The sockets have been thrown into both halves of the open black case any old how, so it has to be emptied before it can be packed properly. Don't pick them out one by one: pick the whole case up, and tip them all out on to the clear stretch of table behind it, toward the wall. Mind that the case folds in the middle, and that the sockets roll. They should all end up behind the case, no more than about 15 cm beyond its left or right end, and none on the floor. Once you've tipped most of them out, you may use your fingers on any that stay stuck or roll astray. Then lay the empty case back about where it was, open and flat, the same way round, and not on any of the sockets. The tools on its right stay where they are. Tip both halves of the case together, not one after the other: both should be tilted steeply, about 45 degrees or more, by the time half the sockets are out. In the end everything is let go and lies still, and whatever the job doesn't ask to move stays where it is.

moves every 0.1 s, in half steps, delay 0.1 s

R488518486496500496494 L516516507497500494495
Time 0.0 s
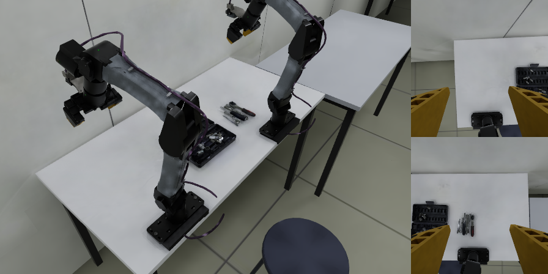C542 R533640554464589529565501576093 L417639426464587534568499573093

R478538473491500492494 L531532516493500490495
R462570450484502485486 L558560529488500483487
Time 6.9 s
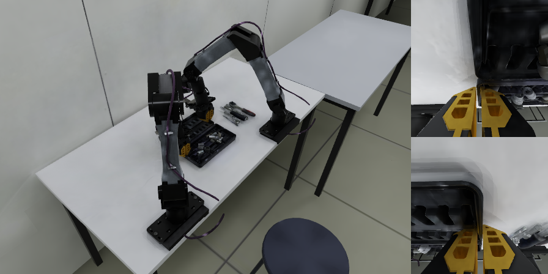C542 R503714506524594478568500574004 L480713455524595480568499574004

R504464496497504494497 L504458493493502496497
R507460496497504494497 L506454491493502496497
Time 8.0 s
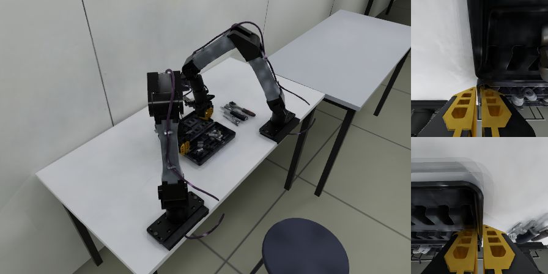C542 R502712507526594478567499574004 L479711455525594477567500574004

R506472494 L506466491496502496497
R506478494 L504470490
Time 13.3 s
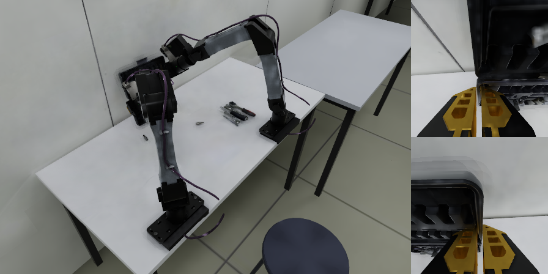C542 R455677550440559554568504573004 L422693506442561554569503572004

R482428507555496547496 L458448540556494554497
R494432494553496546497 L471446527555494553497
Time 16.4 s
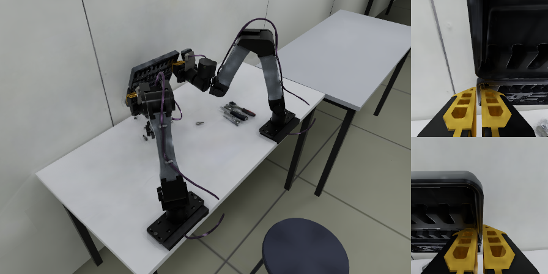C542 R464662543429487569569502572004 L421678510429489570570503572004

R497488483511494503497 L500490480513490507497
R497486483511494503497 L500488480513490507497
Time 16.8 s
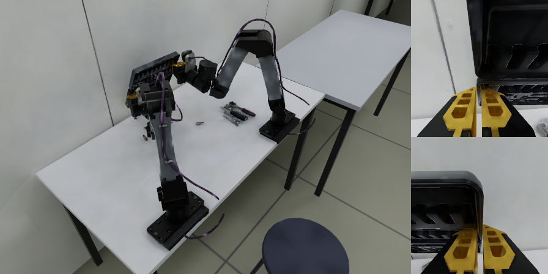C542 R464663543429486569569502572004 L421679509429489570570503572004

R496488485510494501497 L498490482511492508497
R497488486510494501497 L498490482511492508497
R498490484501494493497 L505496477504492499497
R498492484493494485497 L511500472496492490497
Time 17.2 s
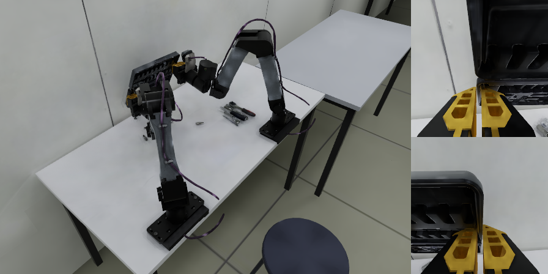C542 R464663543429486568569502572004 L422679509429489569570502572004

R500498486480494469497 L522510466481492476497
R504494493470496459497 L531504466471494467497
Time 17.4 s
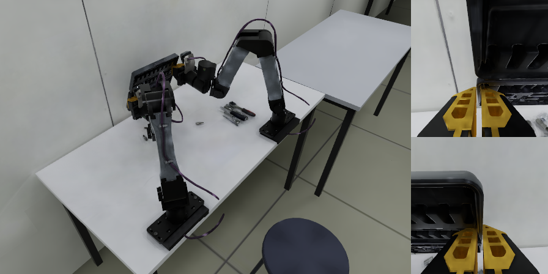C542 R464665542427492568568500573004 L422682507428495569569501572004

R511492491461496454497 L542498460464494460497
R511502489457496447497 L546508453458494454497
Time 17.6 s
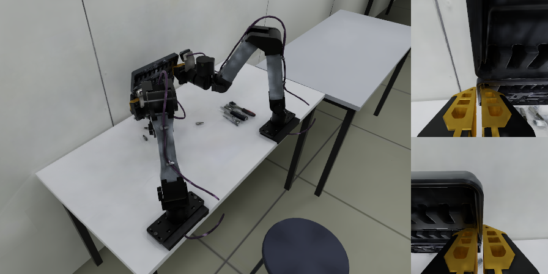C542 R465665541427501568568500573004 L425683506427504569569501573004

R525514477452498443497 L564518440452494448497
R542520468451498439497 L581520431452496446497
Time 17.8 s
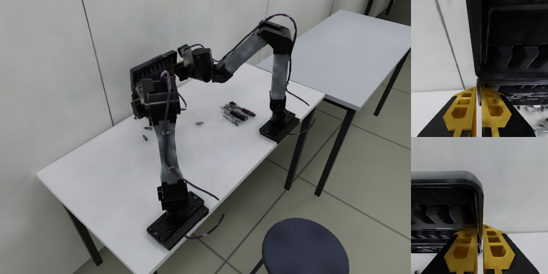C542 R465664540427520566567500574004 L428682502428523566568501573004

R560518464451502439497 L594512429451498444497
R573510462451504439497 L601500430452502446497
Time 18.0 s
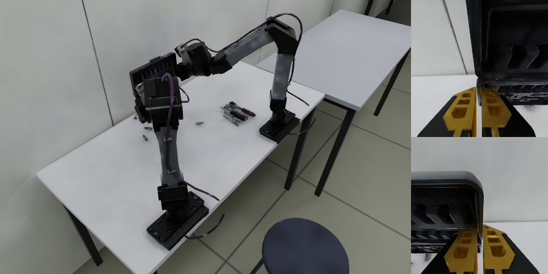C542 R467666537431539561566500575004 L433684496432542560567501575004

R580514458451504441497 L605500429452502446497
R585520452451504441497 L609502425452502446497
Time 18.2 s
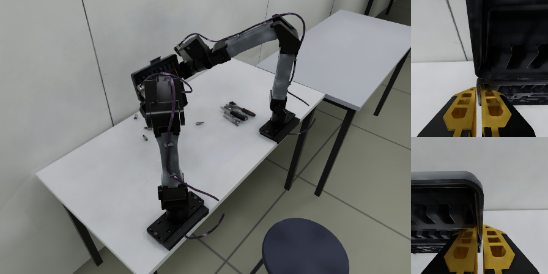C542 R471667534438557554566500575004 L440685490439559554567501575004

R591530449451504441497 L613508420452502446497
R591536443452504443497 L613510418452502446497
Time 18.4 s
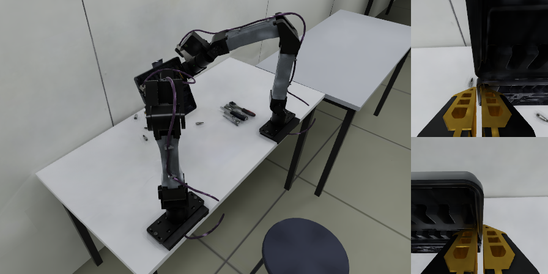C542 R477669531448572547567500574004 L448685485449573545567501574004

R591550438451504444497 L613520409451500447497
R594560432451502444497 L616528403451500447497
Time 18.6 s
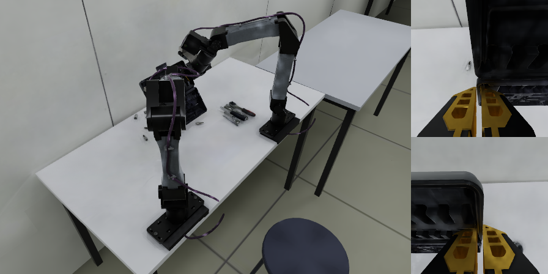C542 R484672526460584537567500574004 L456686479461585536568500574004

R601570425451502444497 L621534400451500447497
R605572423451502444497 L624536403454500447497
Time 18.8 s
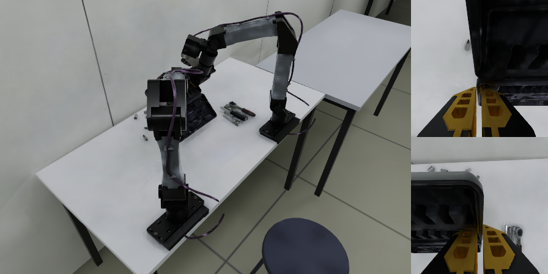C542 R491678520472593525568500574004 L465689471473593524568501573004

R610576420452502446497 L626538405454500447497
R617586416452504446497 L629544402452500446497
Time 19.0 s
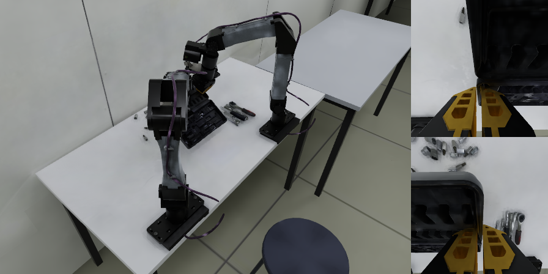C542 R498683514485598513567500574004 L474691463485598512568501573004

R617598416454504444497 L626556405452500446497
R613602420457504444497 L624566412454498444497
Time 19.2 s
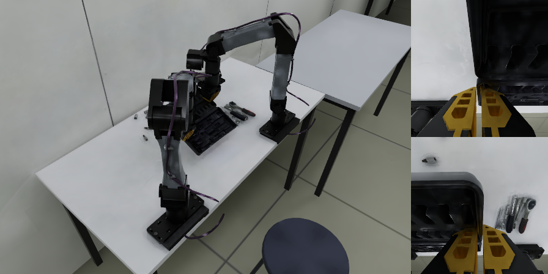C542 R506690507497600500568502573004 L483694455497600500568502573004

R597600435462502450497 L606568428460498450497
R581594448467502457497 L588570443465498455497
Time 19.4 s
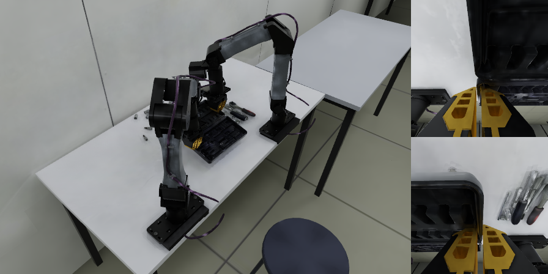C542 R515698499511598487568502573004 L491699448511599487569502573004

R548576474481502473497 L556564471478498471497
R525560494493502485497 L534562491491498483497
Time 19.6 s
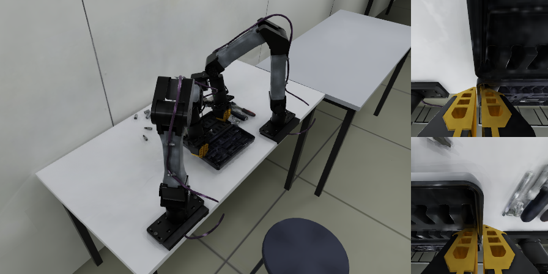C542 R521706494522595477568502573004 L497704443521595477569502572004

R510542507501502493497 L518550504500498492497
R504534513506502497497 L513544507
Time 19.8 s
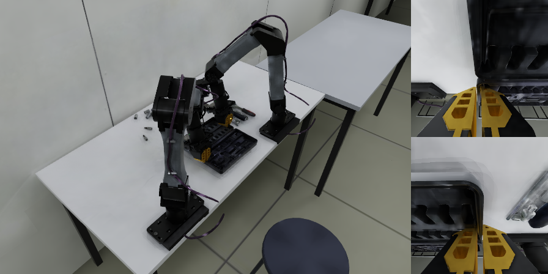C542 R523710493525593474568502573004 L499707442524593474569502573004

R504522513506502497497 L510534507
R506514514506502497497 L510526507
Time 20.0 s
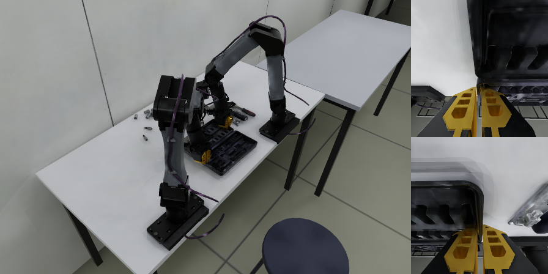C542 R523712493525593474568502573004 L499709441524593474569502573004

R493508524506502497497 L499518518
R482504536506502497497 L486516529
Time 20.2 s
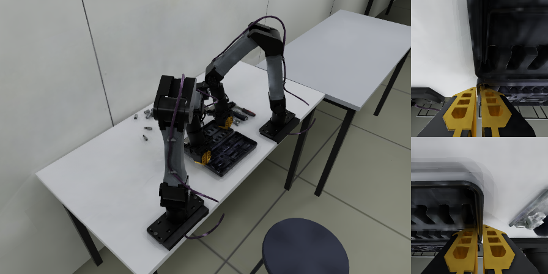C542 R523713493525593474568502573004 L499710441524593474569502573004

R460504553506502497497 L465514547
R442502569 L449512564
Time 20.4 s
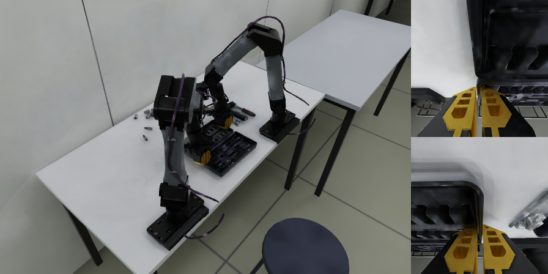C542 R522713494526593474568501573004 L498711442525593473569502573004

R431502578 L438508573
R431500578 L435506576
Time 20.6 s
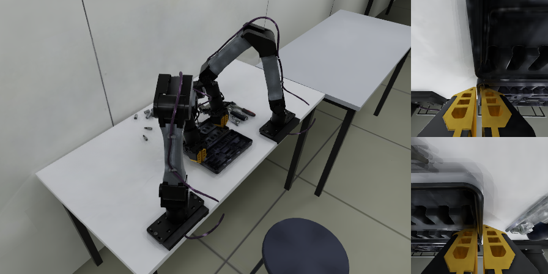C542 R517714498526593475568501573004 L494711446526593473568502573004

R433498577 L435504573
R433500577 L435506573
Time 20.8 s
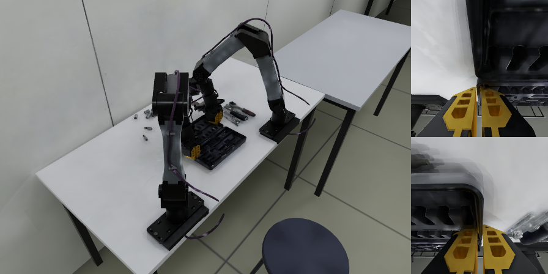C542 R513714502526593475568501574004 L490712450526593473568502574004

R438500576504504496496 L437506570
R442500572504504496496 L442506569
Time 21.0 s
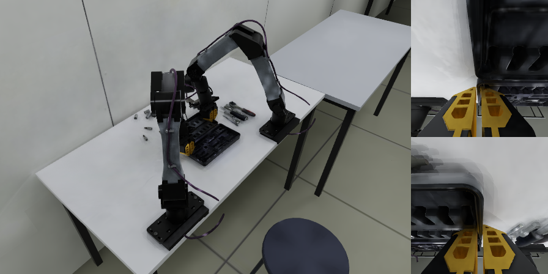C542 R505714508526593475568501574004 L483712456526593473568502574004

R457500559 L457506556
R471502547 L470504543
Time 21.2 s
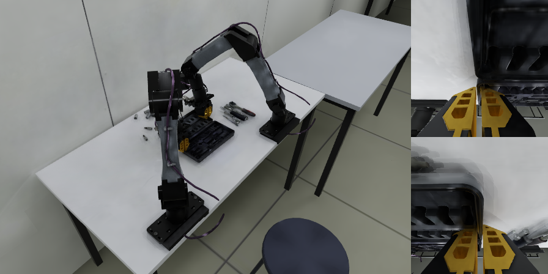C542 R500714513526593475568501574004 L477712461526593474568502574004

R488490530 L488492527
R496478524 L496480518
